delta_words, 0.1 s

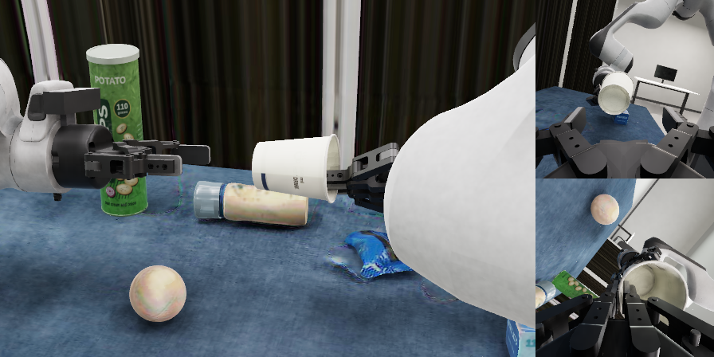R 71 398 886, -99 7 12, -13 -80 -59, 5. L -87 373 892, 96 -7 -25, -26 -25 -93, 85. Camera 550, 0 41 91, 100 0 0

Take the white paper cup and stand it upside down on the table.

R left 5 up 2 near 1 tipaway 1 cw 1 tipleft 3 close 5 L right 8 down 3 away 3 tipnear 1 ccw 1 tipright 4
